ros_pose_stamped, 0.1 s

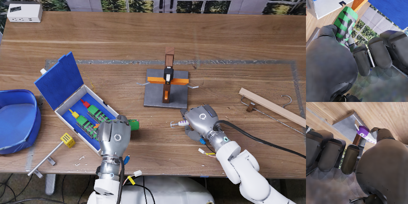R 449 -69 109, 29 8 -95, -95 -9 -30, 15, tips -68 -149 224, -67 -173 225, -35 -148 128, -15 -150 123, 1 -156 118. L 417 164 172, 56 30 -77, 81 1 59, 27, tips -57 152 220, -57 188 220, -27 155 120, -5 155 118, 13 161 109. Camera 53 51 1195, 40 -1 -92, -1 -100 0
right_pose: {position: {x: 0.4493, y: -0.0694, z: 0.1094}, orientation: {x: -0.733, y: 0.663, z: -0.082, w: 0.130}}
right_gripper: {position: 0.0148}
right_thumb: {thumb_x: -0.0679, thumb_y: -0.1494, thumb_z: 0.2236}
right_index: {index_x: -0.0674, index_y: -0.1727, index_z: 0.2254}
right_middle: {middle_x: -0.0347, middle_y: -0.1479, middle_z: 0.1282}
right_ring: {ring_x: -0.0149, ring_y: -0.1501, ring_z: 0.1229}
right_little: {little_x: 0.0011, little_y: -0.1563, little_z: 0.1176}
left_pose: {position: {x: 0.4171, y: 0.1637, z: 0.1718}, orientation: {x: 0.629, y: 0.701, z: 0.315, w: 0.115}}
left_gripper: {position: 0.0271}
left_thumb: {thumb_x: -0.0568, thumb_y: 0.1519, thumb_z: 0.2199}
left_index: {index_x: -0.0566, index_y: 0.1881, index_z: 0.2204}
left_middle: {middle_x: -0.0271, middle_y: 0.1549, middle_z: 0.1198}
left_ring: {ring_x: -0.0052, ring_y: 0.1550, ring_z: 0.1179}
left_little: {little_x: 0.0130, little_y: 0.1613, little_z: 0.1092}

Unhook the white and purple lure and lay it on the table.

right_pose: {position: {x: 0.4641, y: -0.1059, z: 0.0954}, orientation: {x: -0.738, y: 0.665, z: -0.065, w: 0.089}}
right_gripper: {position: 0.0000}
right_index: {index_x: -0.0673, index_y: -0.1726, index_z: 0.2254}
left_pose: {position: {x: 0.4170, y: 0.1637, z: 0.1717}, orientation: {x: 0.629, y: 0.702, z: 0.315, w: 0.115}}
left_gripper: {position: 0.0000}
left_thumb: {thumb_x: -0.0567, thumb_y: 0.1519, thumb_z: 0.2199}
left_index: {index_x: -0.0565, index_y: 0.1879, index_z: 0.2204}
